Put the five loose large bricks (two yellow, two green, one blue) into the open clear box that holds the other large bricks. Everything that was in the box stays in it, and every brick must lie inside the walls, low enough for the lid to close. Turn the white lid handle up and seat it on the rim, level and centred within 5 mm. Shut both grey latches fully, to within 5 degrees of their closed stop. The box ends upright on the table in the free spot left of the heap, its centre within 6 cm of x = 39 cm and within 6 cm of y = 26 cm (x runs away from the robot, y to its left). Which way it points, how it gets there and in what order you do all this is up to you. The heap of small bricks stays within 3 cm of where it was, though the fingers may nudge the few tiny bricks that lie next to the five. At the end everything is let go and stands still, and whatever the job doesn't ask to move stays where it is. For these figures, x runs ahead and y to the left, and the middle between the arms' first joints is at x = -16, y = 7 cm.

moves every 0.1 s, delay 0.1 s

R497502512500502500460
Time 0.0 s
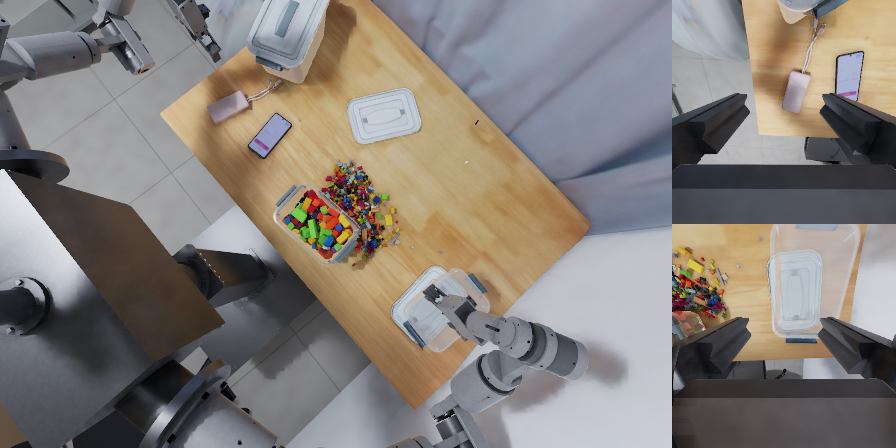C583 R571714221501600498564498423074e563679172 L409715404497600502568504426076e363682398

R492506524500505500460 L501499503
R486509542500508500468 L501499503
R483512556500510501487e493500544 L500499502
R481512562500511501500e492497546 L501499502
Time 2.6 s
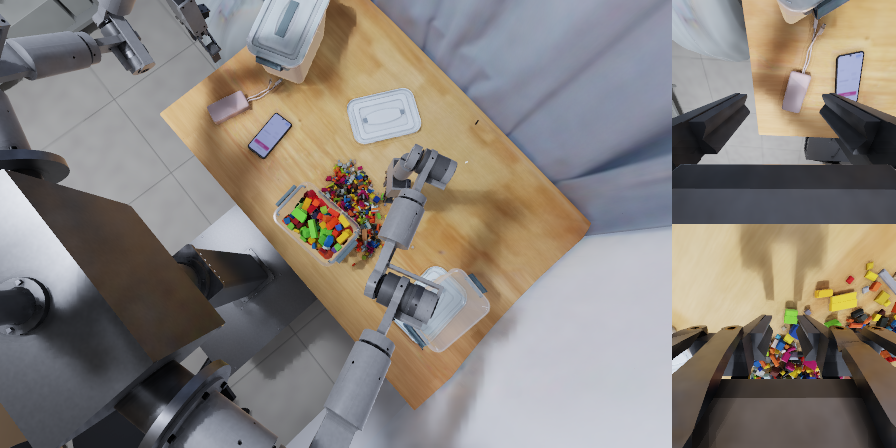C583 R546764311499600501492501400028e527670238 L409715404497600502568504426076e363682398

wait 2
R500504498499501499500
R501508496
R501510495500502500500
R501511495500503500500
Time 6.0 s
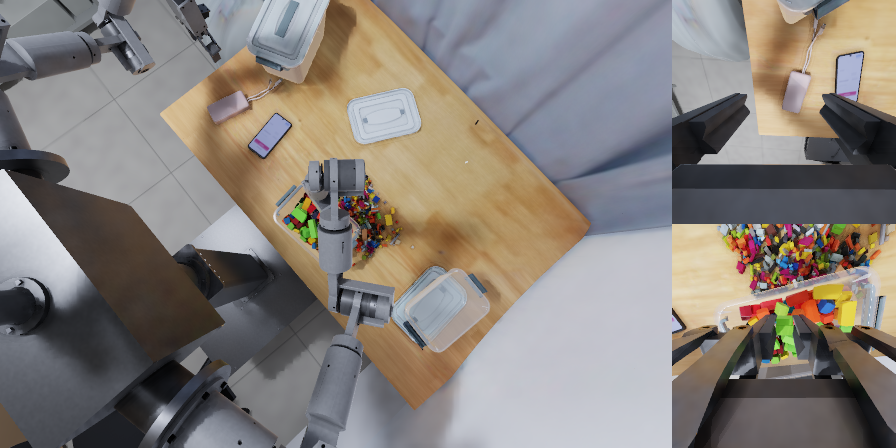C583 R490736290500600500559500419018e506688229 L409715404497600502568504426076e363682398

R450507483500488501490e485506496
R458511485500490501490e492505495
R476518491500493500490
R489524496
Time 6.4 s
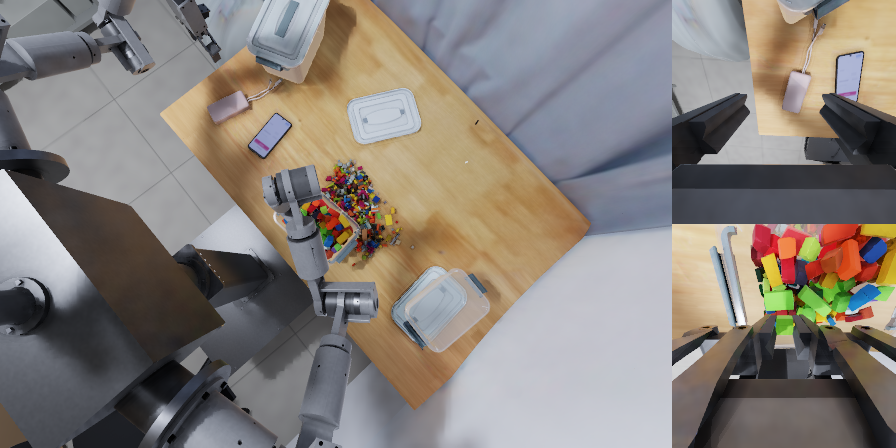C583 R470740284500600500573500431018e499691227 L409715404497600502568504426076e363682398

R496523498
R499519499e510503495
R500510499e510500499
R501502499
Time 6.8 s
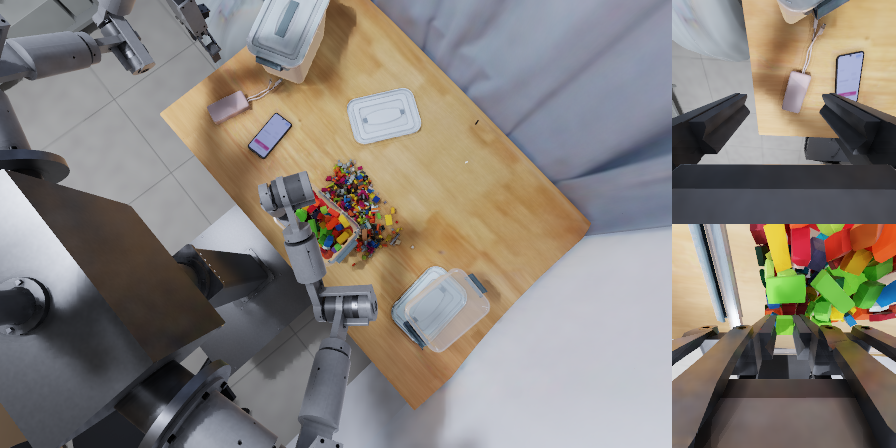C583 R468749283500600499574500432018e499693224 L409715404497600502568504426076e363682398

hold
hold
R500500500500500500519
R500500500500500500519
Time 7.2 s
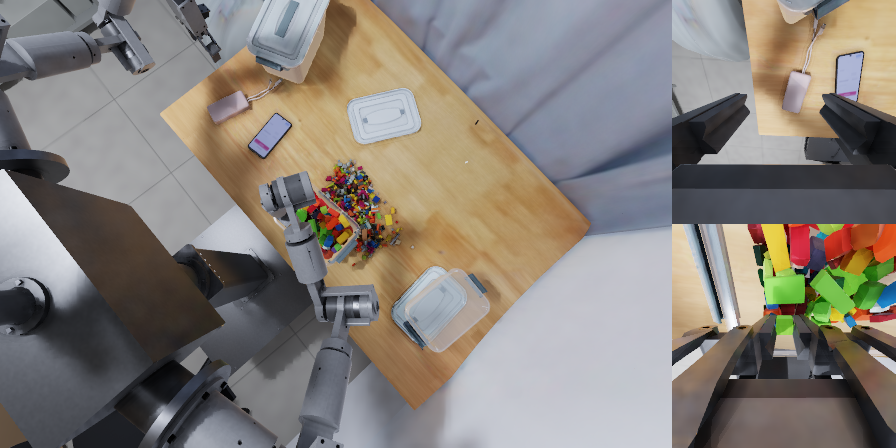C583 R468749283500600500574500432019e500693224 L409715404497600502568504426076e363682398

R500500500500500500515
hold
hold
hold
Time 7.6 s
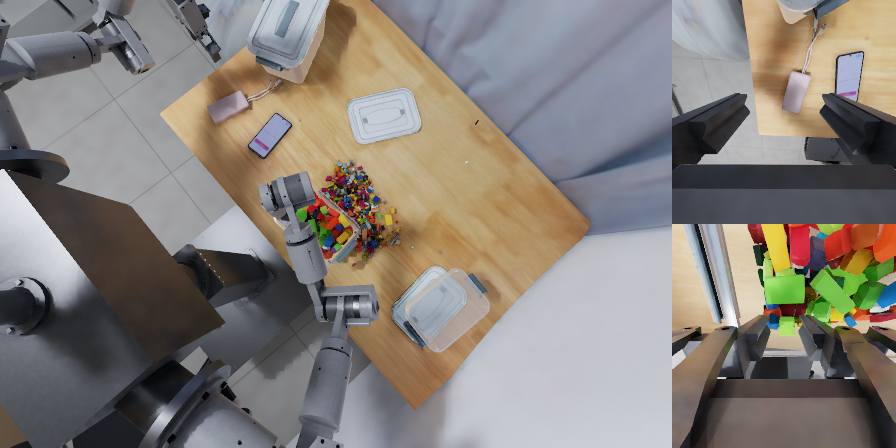C583 R468749283500600499574500432034e500693224 L409715404497600502568504426076e363682398

hold
R502488500
R504476500
R523478502500505500500
R541484503500509500500
R555492504500512500500e538494497
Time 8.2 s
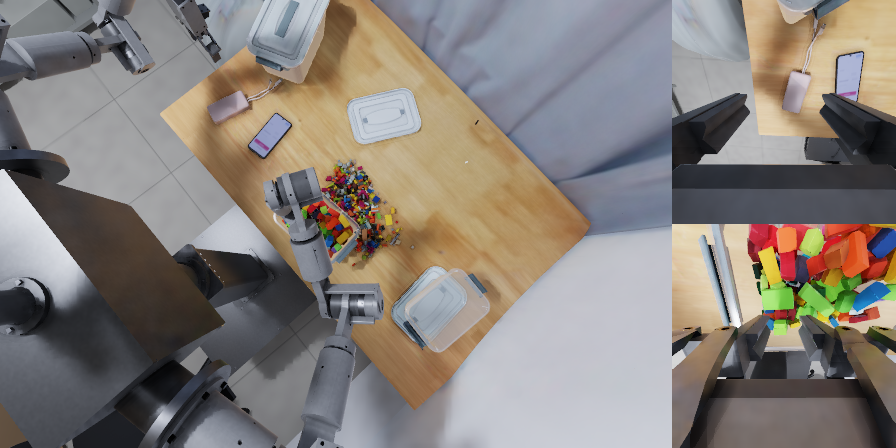C583 R474741283500600500571500429034e504691226 L409715404497600502568504426076e363682398

R561497505500514500500e542495494
R564498504500514499500
R562498504500513500500
R564499504500513500500
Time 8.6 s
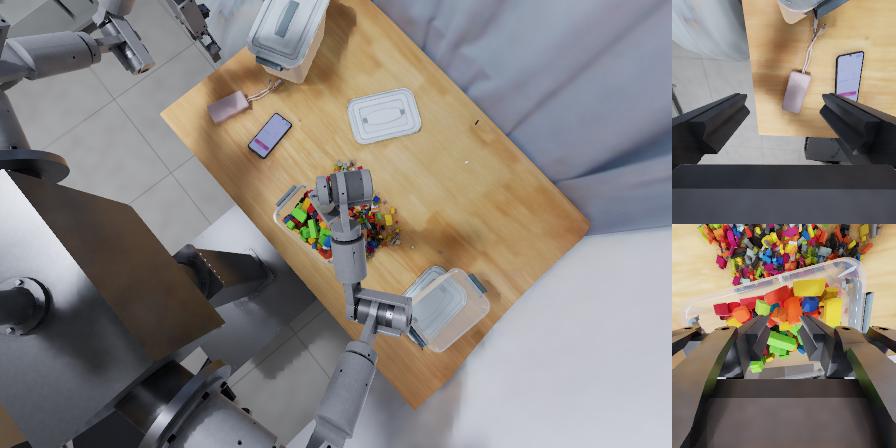C583 R500740285500600499555499417034e520689224 L409715404497600502568504426076e363682398

R563500504500514500500
R562509503500514500500
R560517503500514499500
R552530503500514499500
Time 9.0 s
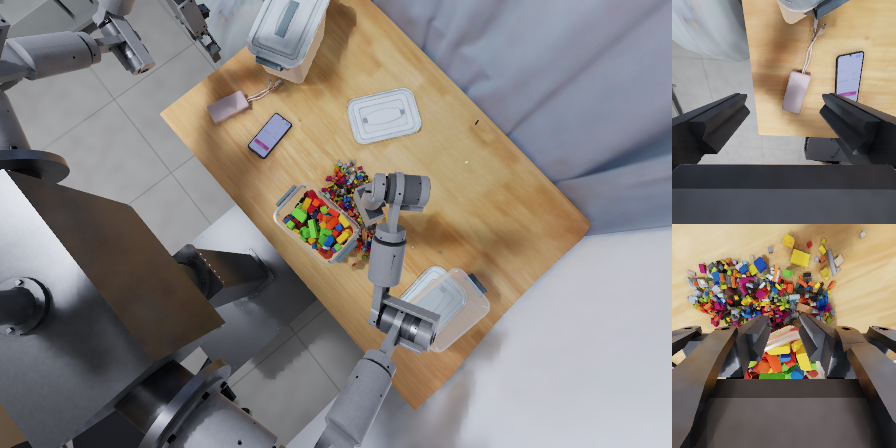C583 R526742287500600500536500407034e531686220 L409715404497600502568504426076e363682398

R545542503500514500500
R535544502500512500500
R528544500500510500500
R519532500500507500500
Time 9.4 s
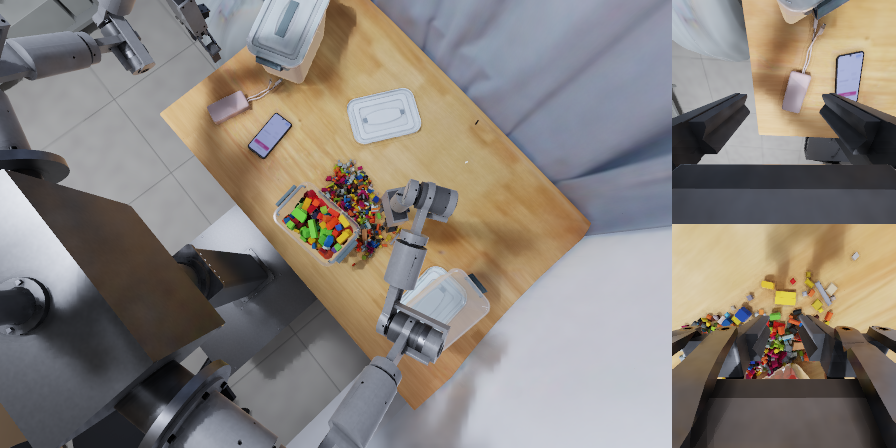C583 R544759288500600500518500402034e535687216 L409715404497600502568504426076e363682398

R511520500500504500500
R505510501
R502502501
hold
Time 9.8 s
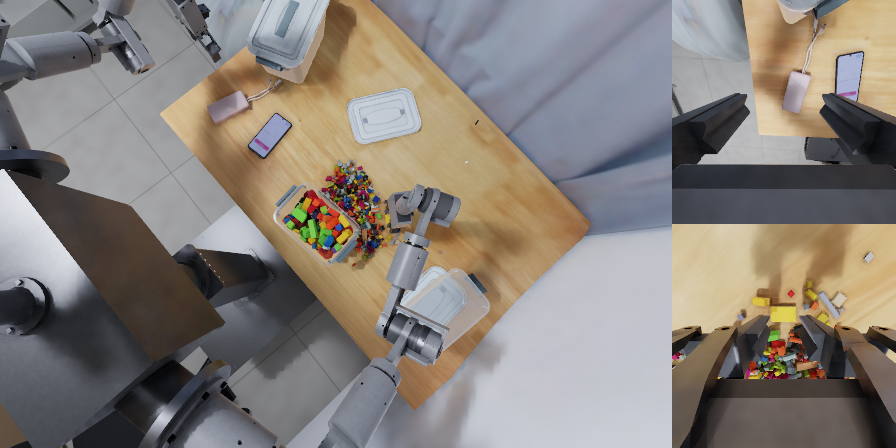C583 R549766288500600500513500401034e535687215 L409715404497600502568504426076e363682398

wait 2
R502501504500501500500
R504502509500503500500
R506502511500503500500
R506503511500503500500
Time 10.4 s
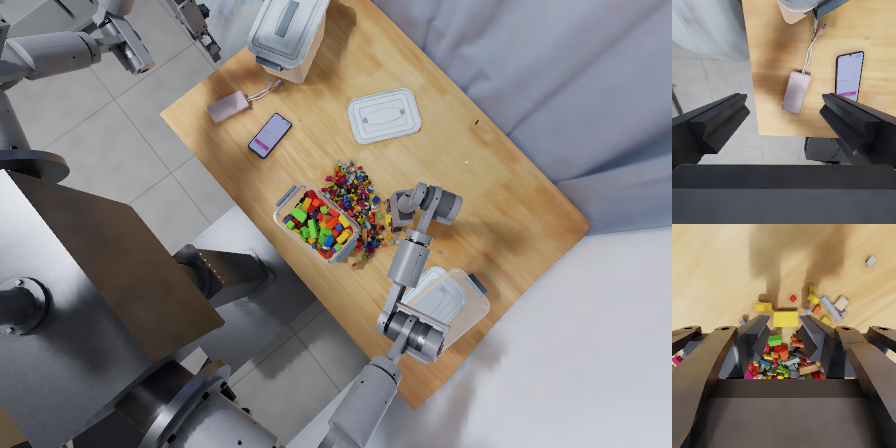C583 R550767290500600500510500401034e535686217 L409715404497600502568504426076e363682398

R506503513500503500500
R506503512500503500500
R505505510
R504509508500502500500
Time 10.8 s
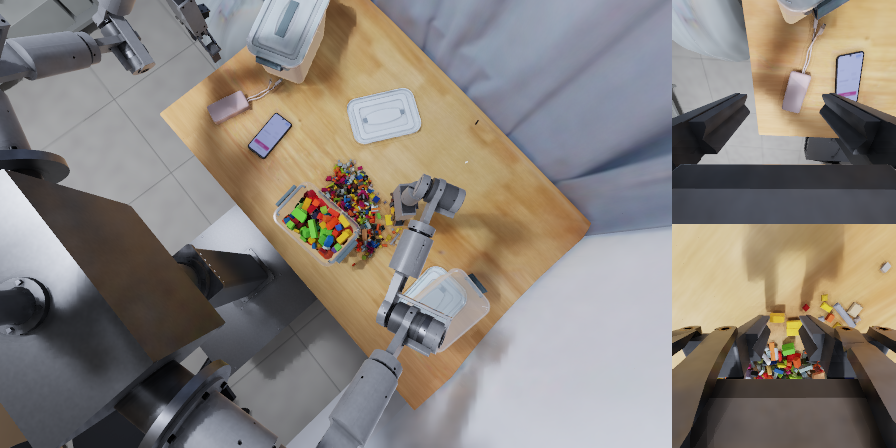C583 R553769295500600500506500400034e535682222 L409715404497600502568504426076e363682398

R502511505
R501511502
R500507500
hold
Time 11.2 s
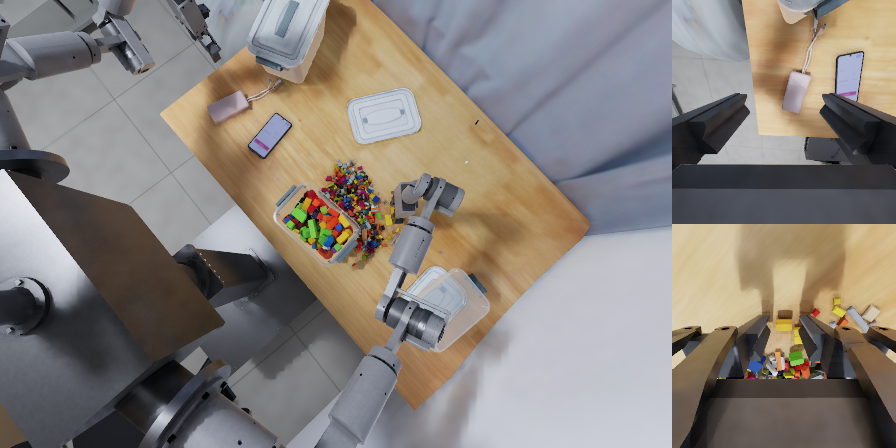C583 R554773297500600500503500400034e534681224 L409715404497600502568504426076e363682398

hold
hold
hold
R499499500500500500474
R498499501500500500474
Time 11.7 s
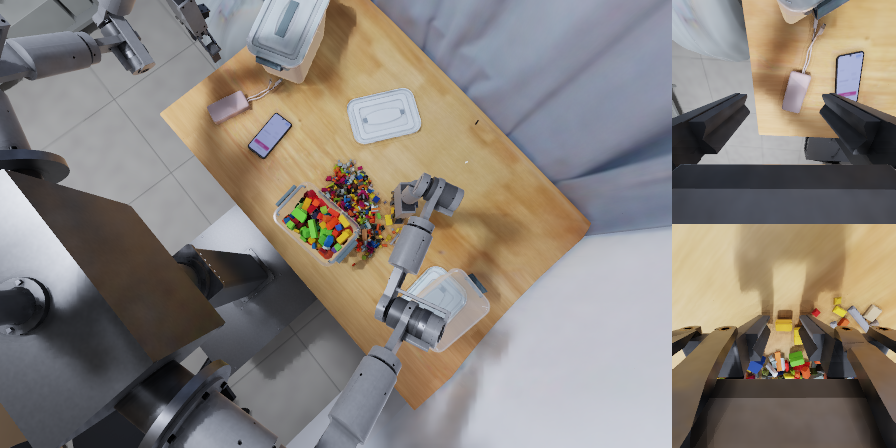C583 R554773297500600500503500400030e534681224 L409715404497600502568504426076e363682398

R498500501500500500483
R499500500500500500492
R500487499500500500492
R500474500500500500492
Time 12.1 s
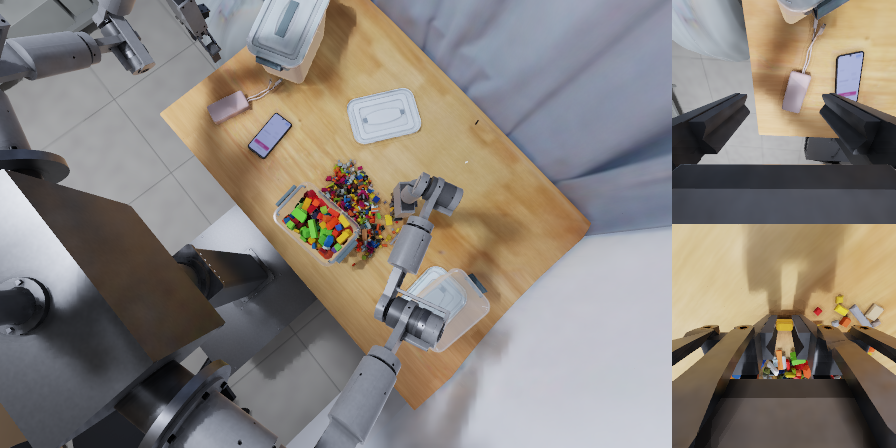C583 R553772297500600500504500400016e534681224 L409715404497600502568504426076e363682398

R493456498500493500490
R486443494500487500490
R481440491501485500490
R477441489500483500490
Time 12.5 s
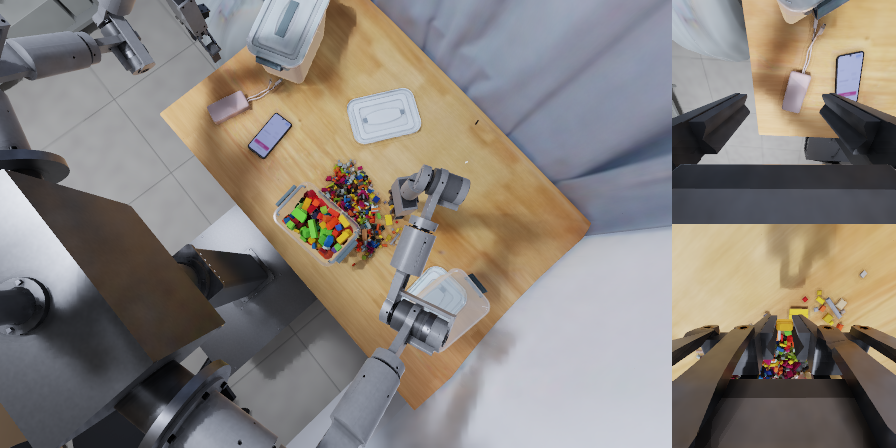C583 R549752295500600500517500401016e536680223 L409715404497600502568504426076e363682398

R464455484500482501490e493503501
R453466481500482500490e485511499
R445484477500485500490
R441497476500486500490
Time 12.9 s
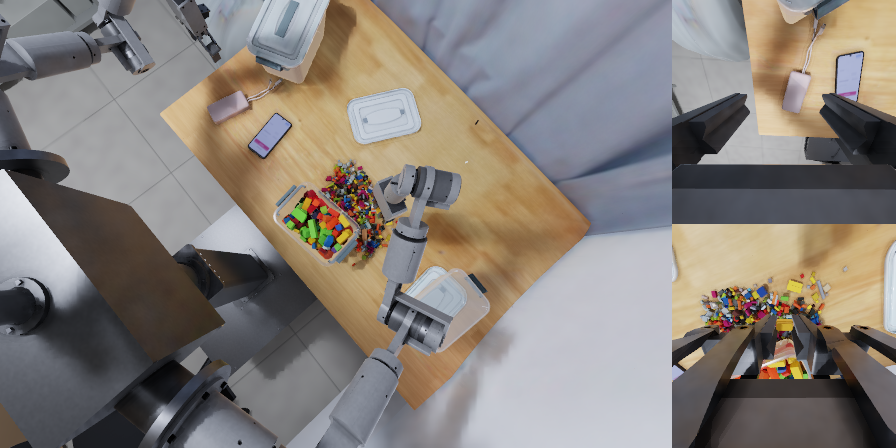C583 R533734289500600501542501409016e534682223 L409715404497600502568504426076e363682398

R440502475500486500490
R440504474500487501490
R440504475500487501490
R439504475500487500490
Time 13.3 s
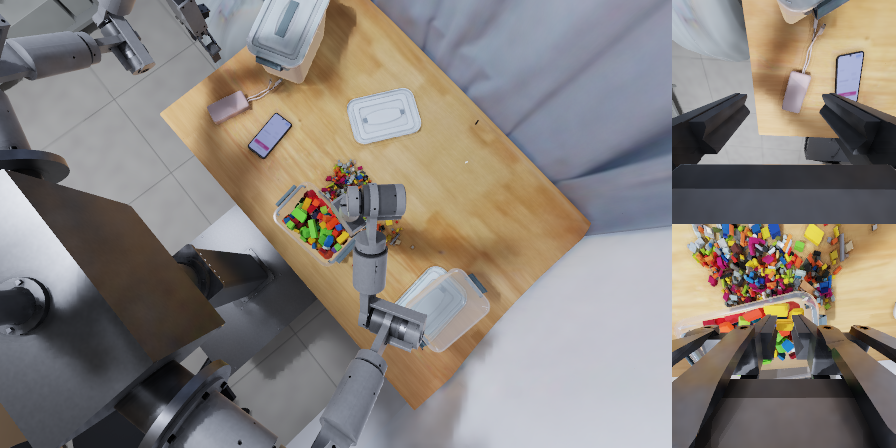C583 R507735278499600501560501420016e524690219 L409715404497600502568504426076e363682398

R446506477500488500490
R452508480500489500490
R470517488500494500490
R486525495500497500490
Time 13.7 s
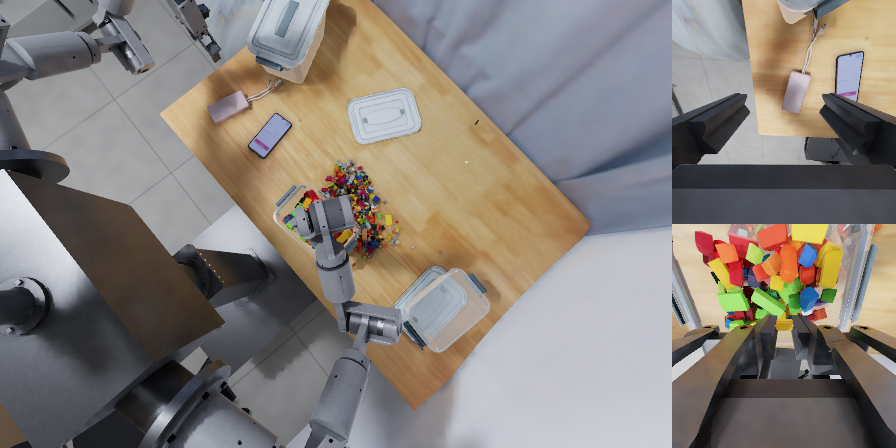C583 R485738269499600501573501431016e513696217 L409715404497600502568504426076e363682398

R495524497
R499521498e506504490
R500511499e507501496
R500502499
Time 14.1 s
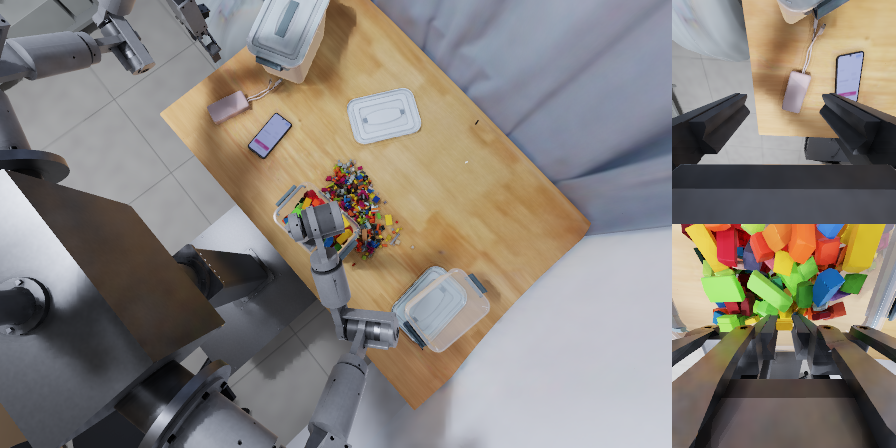C583 R483747268500600501574501433016e512699212 L409715404497600502568504426076e363682398

hold
hold
hold
R500500500500501500516
R500500500500500500516
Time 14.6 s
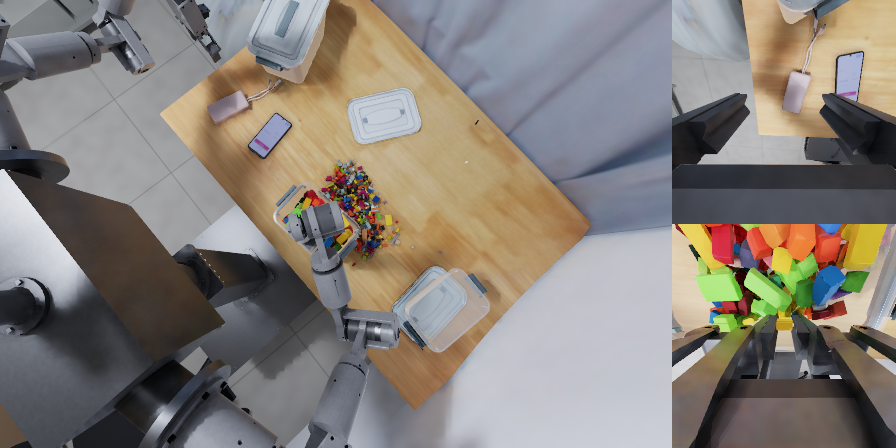C583 R483748268499600500574501432016e513699212 L409715404497600502568504426076e363682398

R500500500500500500514
hold
hold
hold
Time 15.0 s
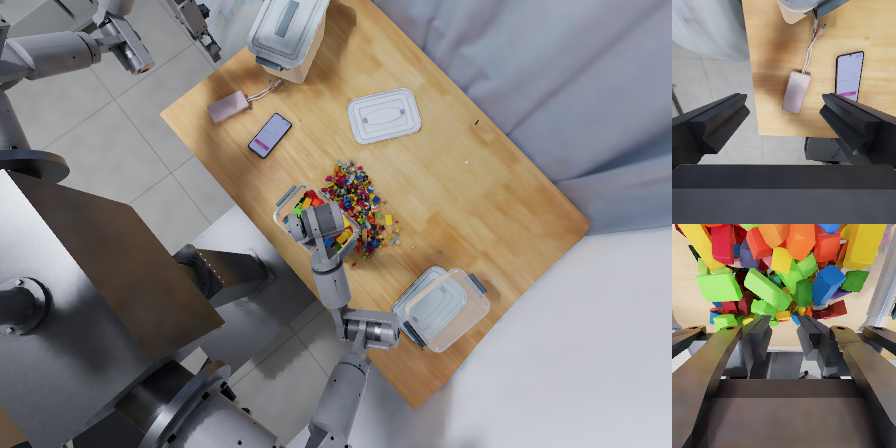C583 R482748268499600500574501432029e513698212 L409715404497600502568504426076e363682398

hold
R502489501
R504478502
R521480509500504500500
R538485516500507500500
R549492520500509500500
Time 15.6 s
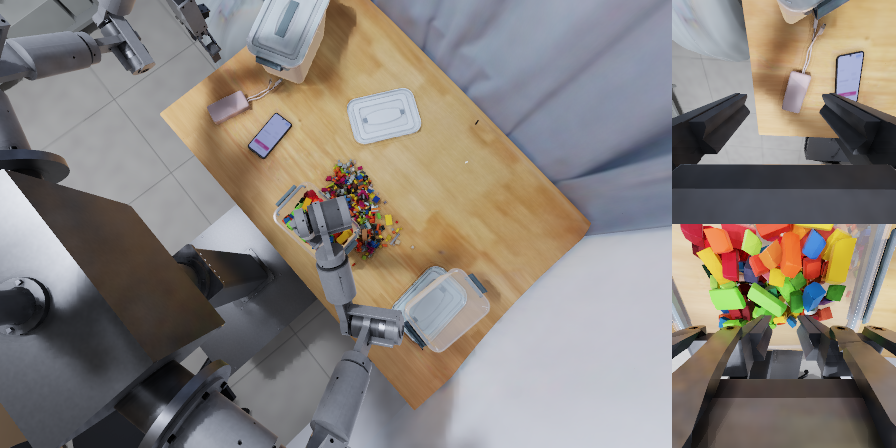C583 R491740272500600501570501428029e518695216 L409715404497600502568504426076e363682398

R554497522500510500500
R556499522500510500500
R556499522500510500500
R554507522500510500500
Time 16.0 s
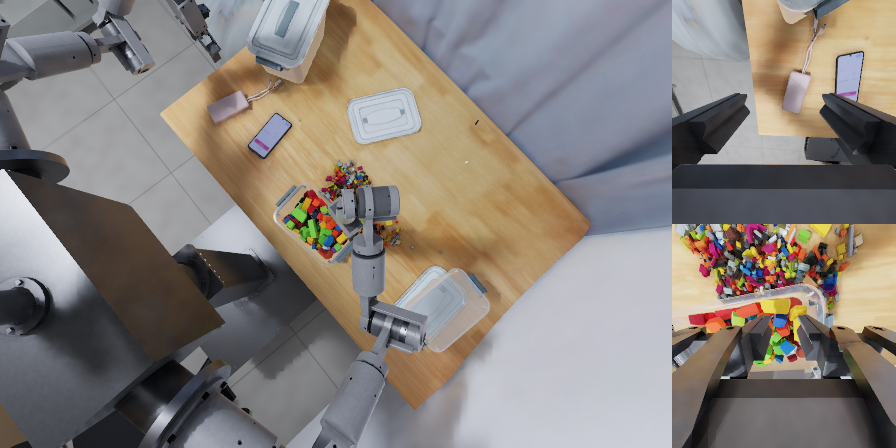C583 R511740279500600500560500420029e527690217 L409715404497600502568504426076e363682398

R553515521500510500500
R545529518499510500500
R538542514499510500500
R528544511500508499500
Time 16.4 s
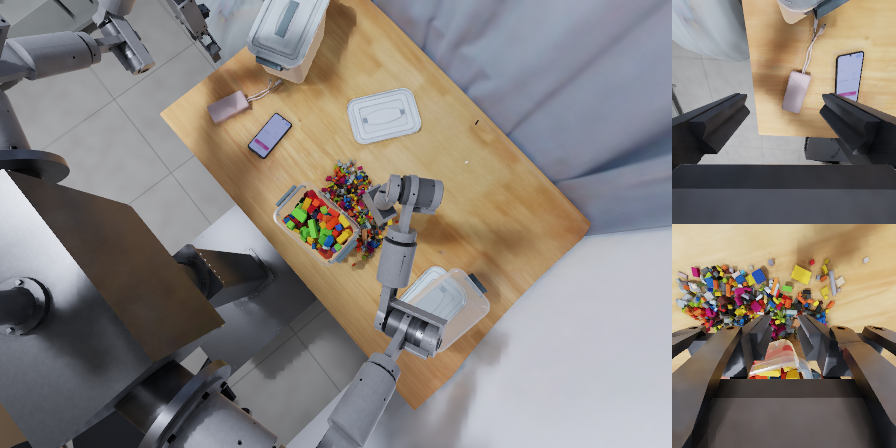C583 R533749289499600500547501412029e534686218 L409715404497600502568504426076e363682398

R520543508500506499500
R513531505500504500500
R508519503
R504509502
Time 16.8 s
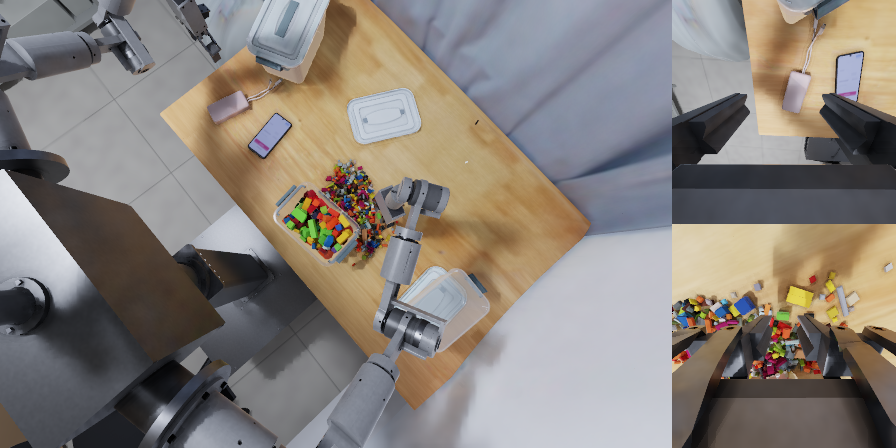C583 R541764291500600500539500408029e534686218 L409715404497600502568504426076e363682398

hold
hold
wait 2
R499508501500502500500
R499517501500503500500
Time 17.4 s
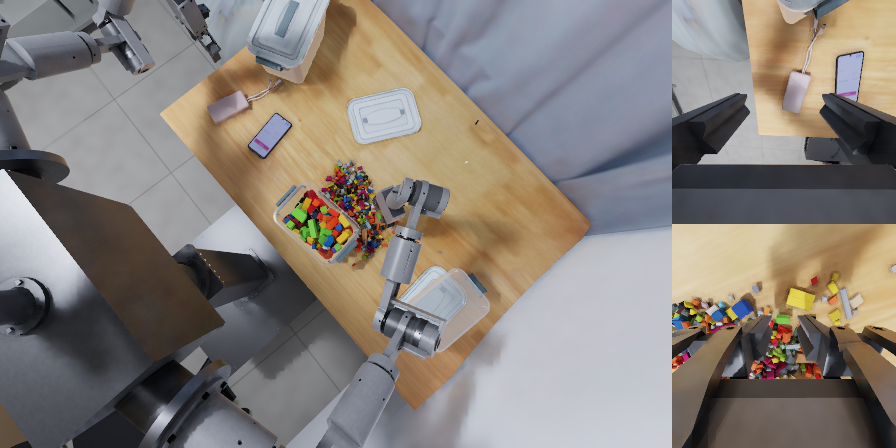C583 R542766292499600500539500408029e533686218 L409715404497600502568504426076e363682398

R499517501
R500515500
R500508500
hold
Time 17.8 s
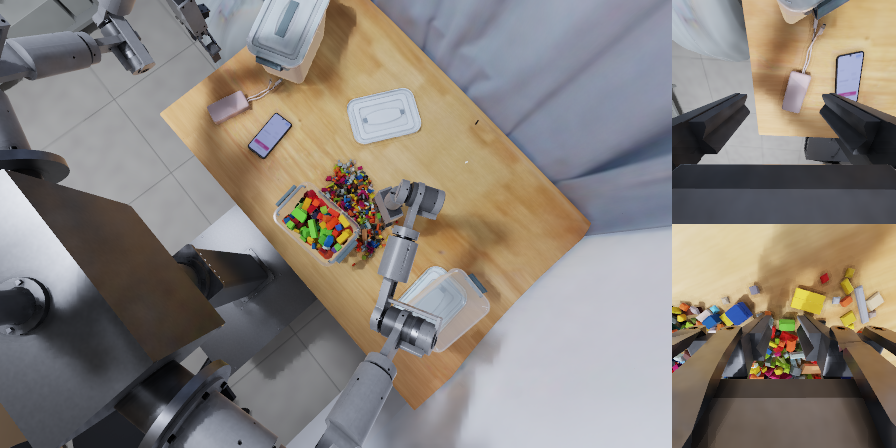C583 R542772293499600500537501407029e532687218 L409715404497600502568504426076e363682398

hold
hold
R500500499500500500478
R500499498500500500478
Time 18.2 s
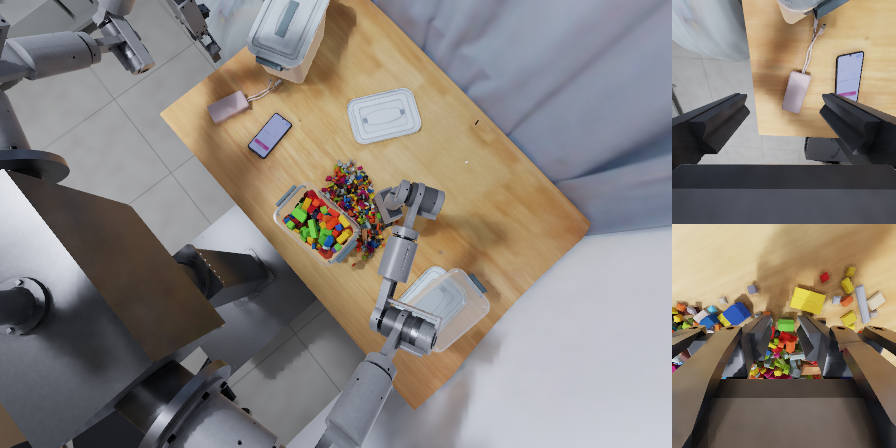C583 R541773292499600500537501407026e532687218 L409715404497600502568504426076e363682398

R500500499500500500486
hold
R500487499
R500474499
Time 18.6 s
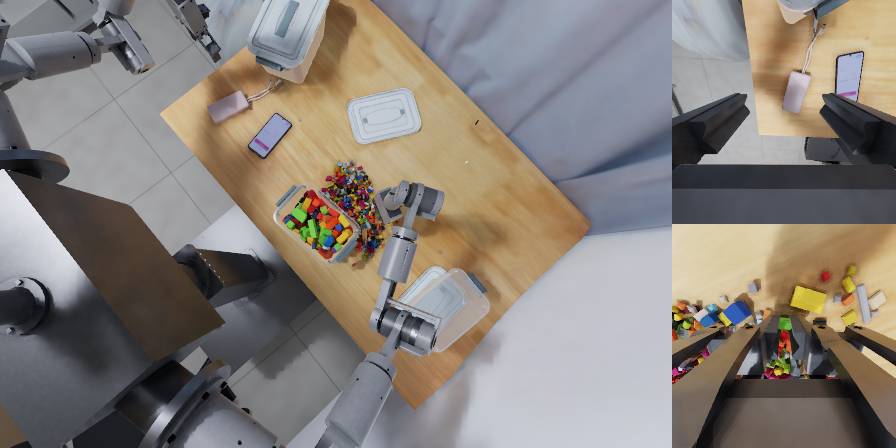C583 R541772292499600500537500407010e532687218 L409715404497600502568504426076e363682398

R495456497500497500500
R489442495500493500500
R484440492501491500500
R480441489500490500500
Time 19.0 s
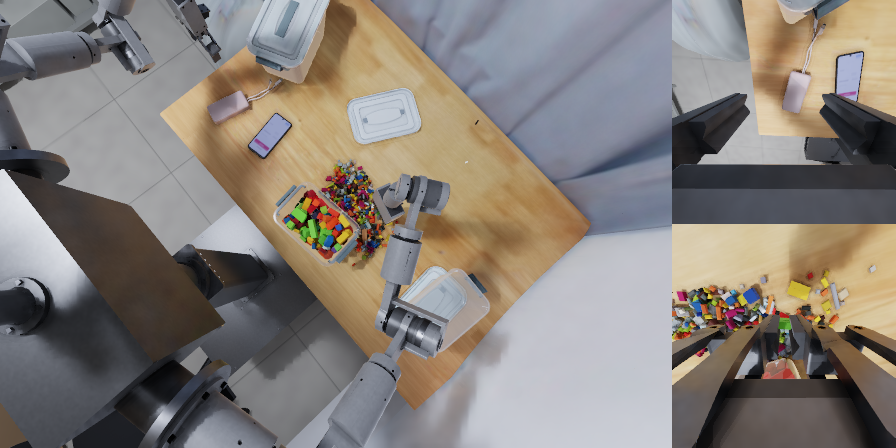C583 R537752290500600500544500410010e535685218 L409715404497600502568504426076e363682398

R467455483500489500500
R455468478500488500500
R447486474500489500500e476516497
R443499472500490500500e470522492
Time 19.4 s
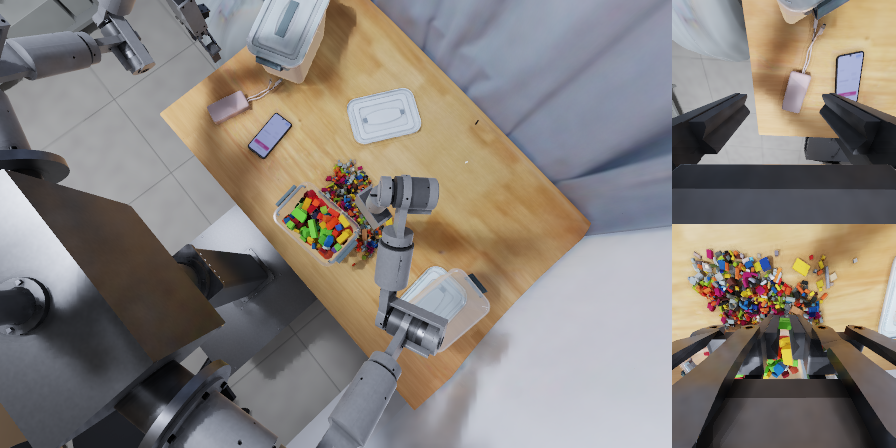C583 R522734282500600501558501419010e533685219 L409715404497600502568504426076e363682398

R441505470500491500500
R442506470500491500500
R448508473500491500500
R455510477500492500500
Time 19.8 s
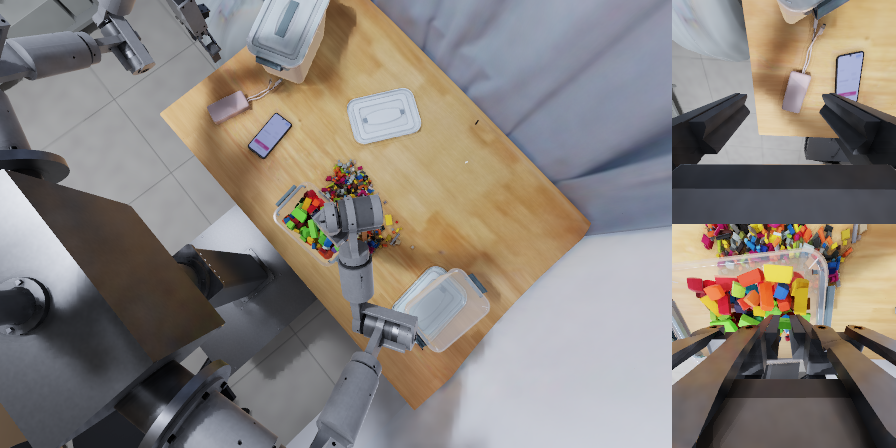C583 R498736270500600501569501428010e521694216 L409715404497600502568504426076e363682398

R472518486500495500500
R487525494
R495524497
R498521499e505504490
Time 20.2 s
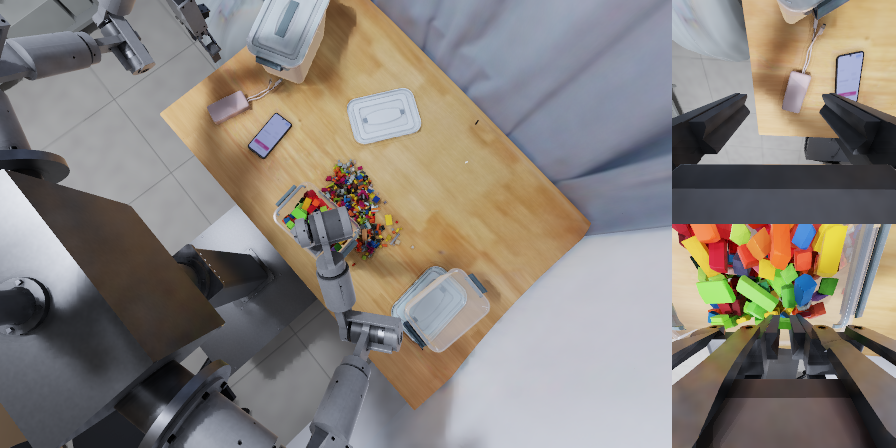C583 R487744265500600501573501432010e514699211 L409715404497600502568504426076e363682398

R500511499e506501495
R501503499
hold
hold
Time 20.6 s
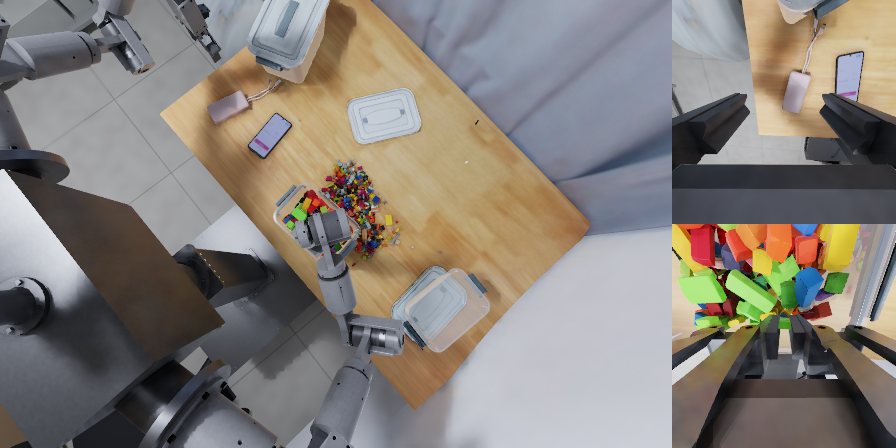C583 R487748265500600501573500432010e516700209 L409715404497600502568504426076e363682398

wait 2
R500500500500500500518
R500500500500500500518
R500500500500500500514
hold
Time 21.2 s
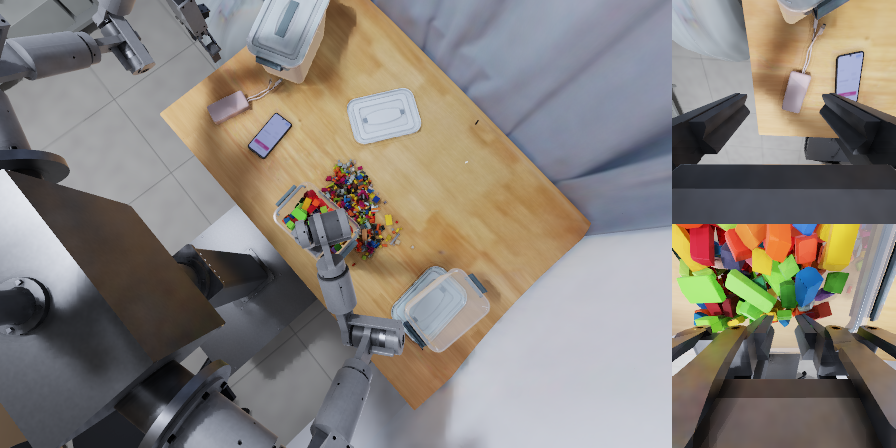C583 R487748265500600500573500432025e516700208 L409715404497600502568504426076e363682398

hold
hold
hold
R502488501500499500500
R504476502
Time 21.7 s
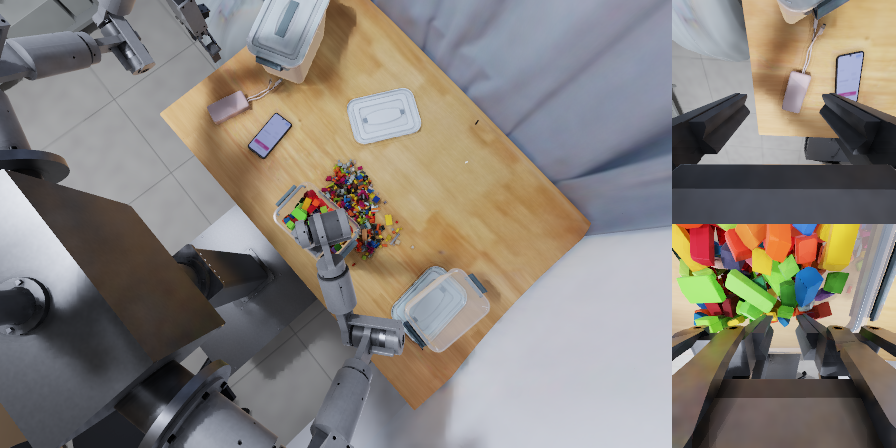C583 R487748265500600500574500432026e516699209 L409715404497600502568504426076e363682398

R522479510500492500500
R540485517500486500500
R552491522500484500500
R556497524500481500500
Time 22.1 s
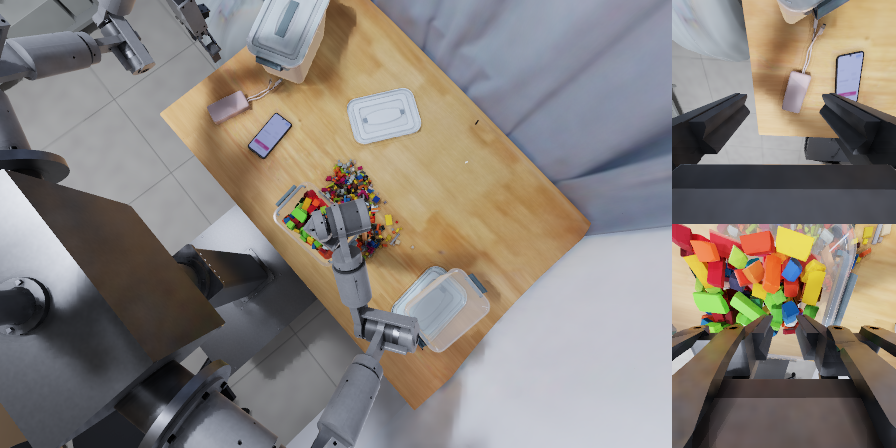C583 R498740269500600500583500445026e525693214 L409715404497600502568504426076e363682398

R558498524500481500500
R559498525500482500500
R559505525500481500500
R556513523500481500500
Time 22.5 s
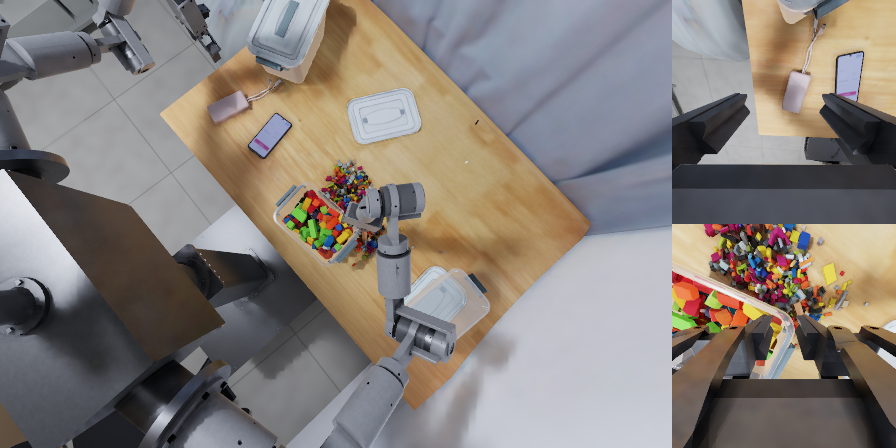C583 R523740280499600500596501473026e541683215 L409715404497600502568504426076e363682398

R549527520500482500500
R542540517500483500500
R532545513500485500500e495504501
R524545509500488500500e489507503
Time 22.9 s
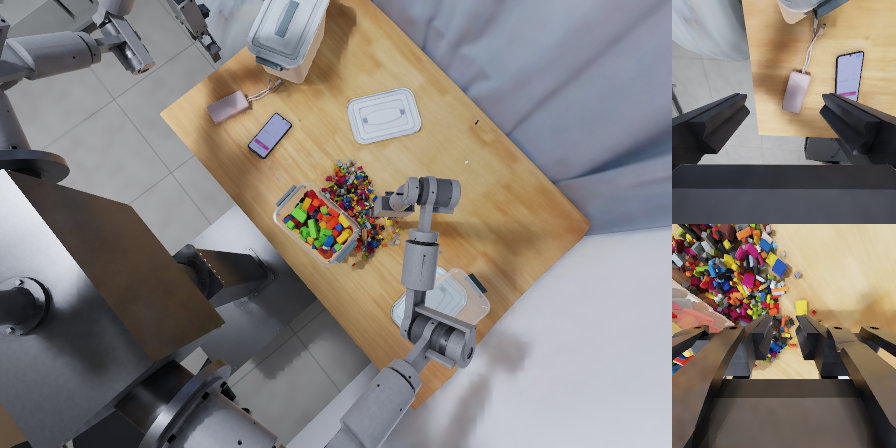C583 R543753288500600500600500502026e548678215 L409715404497600502568504426076e363682398

R514533506500492500500
R508521504500495500500
R504510502
R501502500
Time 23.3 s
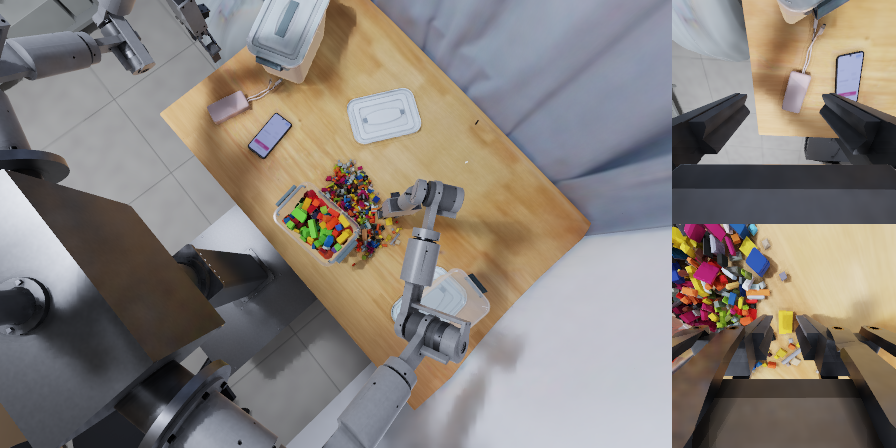C583 R549766291499600500599501512026e545680216 L409715404497600502568504426076e363682398

hold
hold
R500508500500500500506
R500516498500500499506
R500516499500500499505
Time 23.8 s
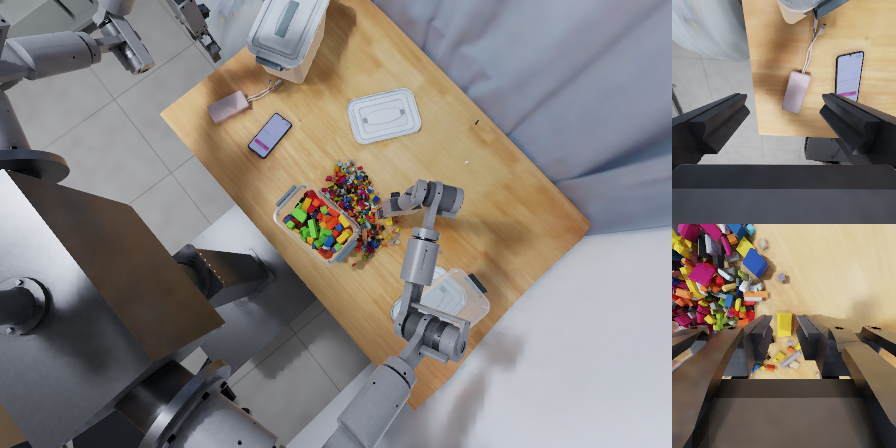C583 R550768291499600501599501513029e545680216 L409715404497600502568504426076e363682398

R500514499
R500507500
R500502500
hold
